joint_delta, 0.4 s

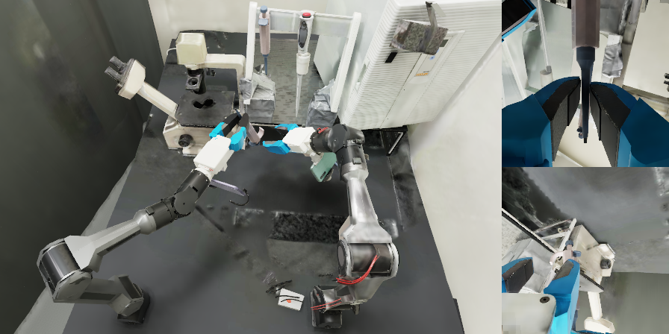R joints 4 84 -84 26 60 -106, 450 -120 249, 56 42 -71, -76 59 -25, 50. L joints -43 80 -54 -55 -25 -1, 447 -19 335, 89 -45 -1, 44 88 -16, 8. Camera -167 -42 992, 56 -1 -83, 2 -100 3

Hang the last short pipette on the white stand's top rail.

R375571549560498550505 L376483505413375979492
